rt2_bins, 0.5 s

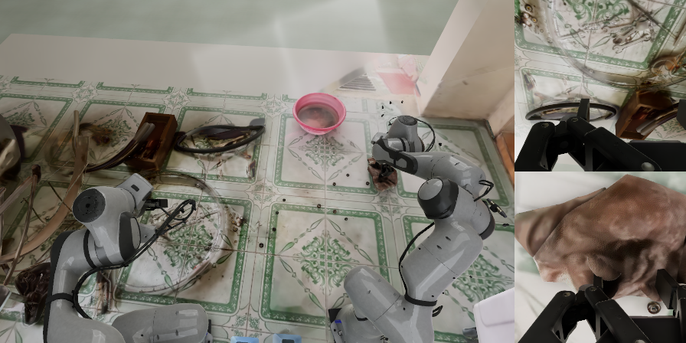R 637 -579 41, 0 1 -100, -100 -4 0, 58. L 351 363 392, 47 -2 -88, 1 100 -1, 88. Camera -125 32 1241, 56 -2 -83, -8 -100 -2

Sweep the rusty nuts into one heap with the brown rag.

0 125 193 128 128 128 122 89 128 128 128 128 128 128 1
